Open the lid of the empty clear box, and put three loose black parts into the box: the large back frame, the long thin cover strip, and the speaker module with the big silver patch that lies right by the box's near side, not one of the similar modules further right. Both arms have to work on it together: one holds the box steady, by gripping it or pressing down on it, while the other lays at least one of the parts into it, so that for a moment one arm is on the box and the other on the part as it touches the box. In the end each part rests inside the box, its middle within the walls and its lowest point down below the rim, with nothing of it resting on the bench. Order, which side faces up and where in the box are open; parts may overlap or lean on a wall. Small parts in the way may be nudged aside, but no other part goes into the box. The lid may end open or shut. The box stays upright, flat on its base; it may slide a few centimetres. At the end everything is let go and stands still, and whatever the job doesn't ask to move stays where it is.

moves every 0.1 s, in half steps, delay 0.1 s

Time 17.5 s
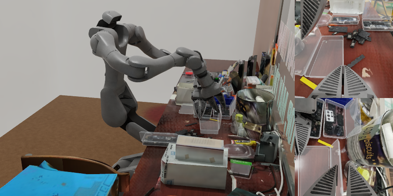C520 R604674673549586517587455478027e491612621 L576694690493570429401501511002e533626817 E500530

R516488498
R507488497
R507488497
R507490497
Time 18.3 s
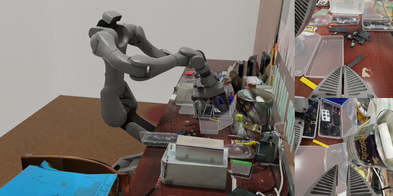C520 R608673673549585517586454479026e493611622 L576694690493570429401501511002e533626817 E500530

hold
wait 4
R481492471506524504505
R461486442512546510505
R451502431516558515510
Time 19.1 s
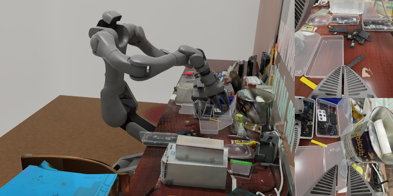C520 R606670669550585514584456468028e493611623 L576694690493570429401501511002e533626817 E500530

R451512433515562518508
R453522443515562522514
R473522474507536514511
R482502451507550514506e529388487
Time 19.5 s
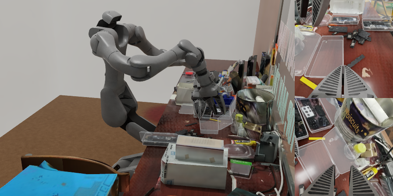C520 R598673660543590507572470437043e494610624 L576694690493570429401501511002e533626817 E500530

R475498428510568520511e534392500
R467504416514584525510e538400511
R460506410516594530515e540420521
R458506405516604532511e539436530
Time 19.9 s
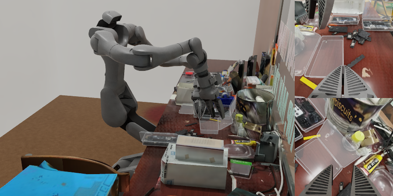C520 R595677655536593503558480421056e498599623 L576694690493570429401501511002e533626817 E500530

R457506403517610534515e539446537
R455508402518612536511e539454541
R458510405518614538515e542466548
R463512407518612536511e548482565
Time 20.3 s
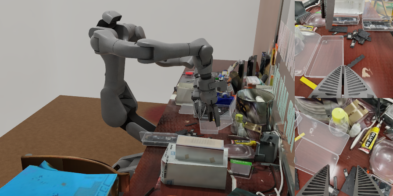C520 R588682646520598499521495402074e501593625 L576694690493570429401501511002e533626817 E500530

R474522414510582505506e462486455
R482532423499550475500e385498381
R478526446497520480500e405504407
R480514480499506492500e453504460
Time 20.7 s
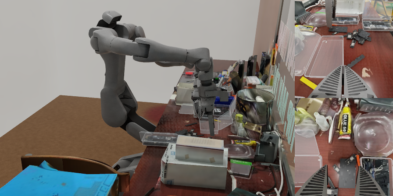C520 R584687634520598497481501402081e496591620 L576694690493570429401501511002e533626817 E500530

R488508492
R492506496
R493506498
R493506498
R493506498
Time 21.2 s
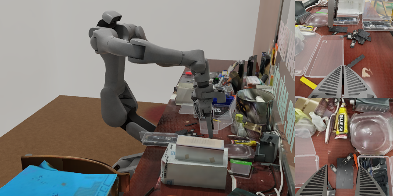C520 R583687632522597496479501402081e491591615 L576694690492570429401501511002e533626817 E500530

R494504500
R496504500
R496504500
R498502501
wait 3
R491508499500498500495
R483514500500498500495
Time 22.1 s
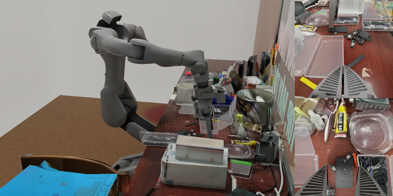C520 R582688632521598496479501402080e491592615 L576694690492570429401501511002e533626817 E500530

R483518500500498500495
R485518499500498500495
R489518500500498500495e490490491
R494516500502498499495e493486494
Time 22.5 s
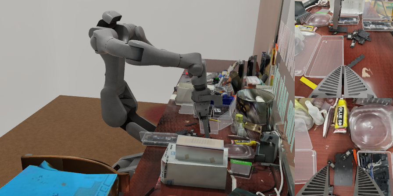C520 R578692632520598496480500402072e489593614 L576694690492570429401501511002e533626817 E500530

R511500500
R509502501
R504506500
R503510501
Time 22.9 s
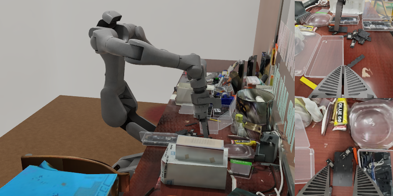C520 R578694632521598497481501402068e488592613 L576694690492570429401501511002e533626817 E500530

R503512501
R502512499
R502508499
R503506501e502490499
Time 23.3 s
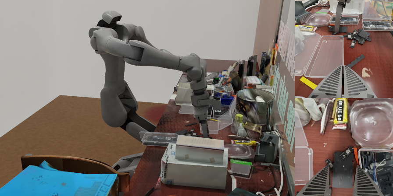C520 R578696632521598497481501402068e488592613 L576694690492570429401501511002e533626817 E500530

R503506501e502488499
R509496501
R503500503
R497500503
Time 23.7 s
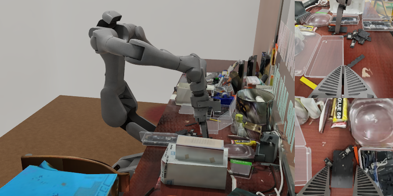C520 R577698632521598497481501402068e488592613 L576694690492570429401501511002e533626817 E500530

R491502504
R484502504
R482502504
R482504503
